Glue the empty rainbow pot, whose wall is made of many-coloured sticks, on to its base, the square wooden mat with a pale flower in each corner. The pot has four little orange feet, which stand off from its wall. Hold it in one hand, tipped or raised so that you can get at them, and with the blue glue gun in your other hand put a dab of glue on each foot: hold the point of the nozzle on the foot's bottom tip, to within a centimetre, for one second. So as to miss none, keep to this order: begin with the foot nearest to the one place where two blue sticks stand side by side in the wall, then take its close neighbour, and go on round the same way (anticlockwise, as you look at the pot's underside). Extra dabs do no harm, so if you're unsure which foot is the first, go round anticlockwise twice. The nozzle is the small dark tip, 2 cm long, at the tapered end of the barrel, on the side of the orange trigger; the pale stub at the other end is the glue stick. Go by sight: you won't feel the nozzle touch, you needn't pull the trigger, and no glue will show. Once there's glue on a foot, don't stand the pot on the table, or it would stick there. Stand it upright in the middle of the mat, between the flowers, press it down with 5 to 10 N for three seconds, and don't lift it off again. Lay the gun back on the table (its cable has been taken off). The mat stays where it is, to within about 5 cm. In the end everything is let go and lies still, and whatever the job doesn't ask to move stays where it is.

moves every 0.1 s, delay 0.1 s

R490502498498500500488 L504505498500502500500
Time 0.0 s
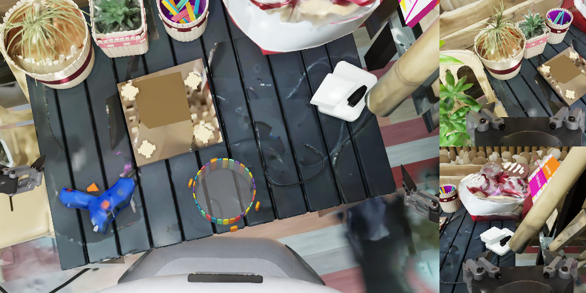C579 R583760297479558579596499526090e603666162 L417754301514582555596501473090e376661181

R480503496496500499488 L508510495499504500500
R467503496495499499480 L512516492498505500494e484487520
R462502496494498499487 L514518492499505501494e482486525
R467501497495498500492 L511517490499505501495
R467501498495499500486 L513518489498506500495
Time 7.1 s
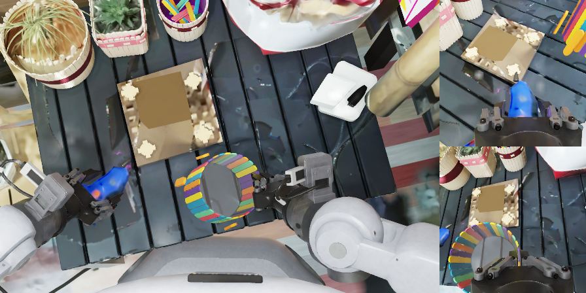C579 R511775291462584539592530526004e620683229 L450790290539585536569498428056e372673208

R505489506500503510497 L504473514504506497490
R503489505500503511497 L506473514503507496490
R502487504499503514497 L509469513503510494490
R507491506499502509497 L505474515504507496490
R506491507499502510497 L505475514503507496490
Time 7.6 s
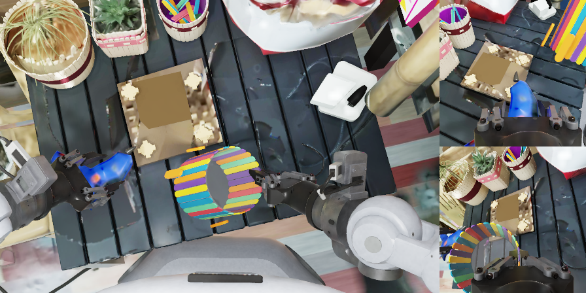C579 R510768292445574539584550522004e626675226 L452776296550579534559497419056e367665213

R503487508499503515497 L509469512503510494490
R507493507500503509497 L504475514504507497490
R507493507500503509497 L504476513503507497490
R503487507499503515497 L508470512503511494490
R508494508499502510497 L504476515504507496490
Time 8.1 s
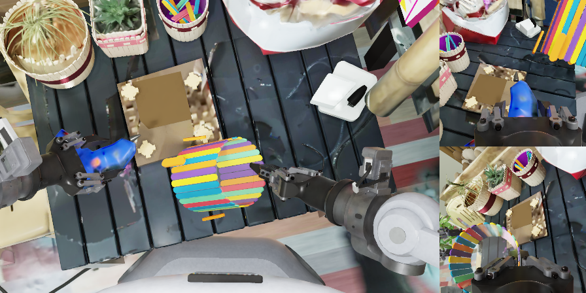C579 R510762294431560540570569518004e629670224 L456764300562574528545496411056e365661217

R508495508500502509497 L502478514503506497490
R504488509499503514497 L508472511502509495490
R506493509499503510497 L505475514503507496490
R507493510500502510497 L506476513503506497490
R505488511499502513497 L510475509503507497490
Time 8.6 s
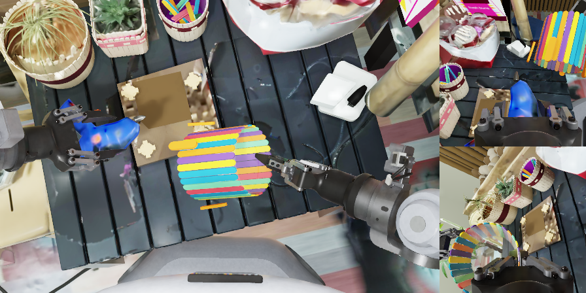C579 R511757297421545542555582514004e630668222 L459752305570568522532497405056e364659221

R507494510499503509497 L508477511503505497490
R506494510500503508497e497506494 L509481507502504497490
R503492509500502509497e496507495 L510483504502503498490
R505493510500502507497 L510484504502503498490
R504494508500501505497 L509487502501503498490
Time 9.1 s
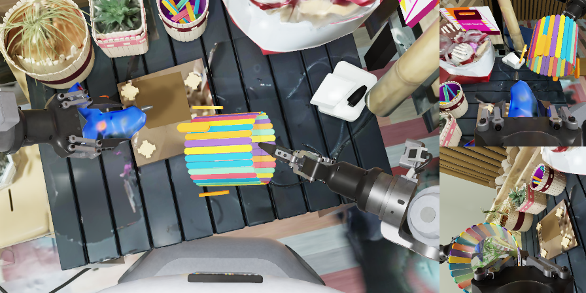C579 R512752300416532544541591511004e629670221 L462743308574564519525499403056e364659223

R504491510499501507497 L511486502501503498490
R505488513499502509497 L514483501501503498490
R505492511501502505497 L511487500
R503497506 L505494501
R501498503 L502498500
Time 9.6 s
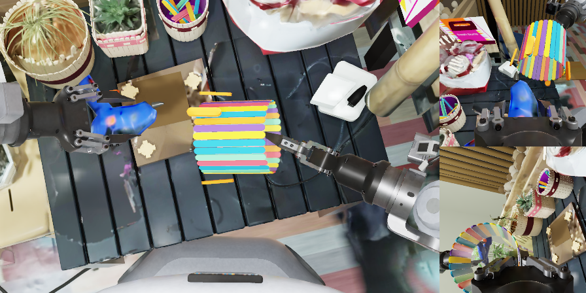C579 R514748304414523545530595509004e628672221 L467737308577562516521500402056e364660224

R500498503
R501498503
R501498503
R501498503
R501498503
R501498503
R501498503
R501498502
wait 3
L506498497
L511496495
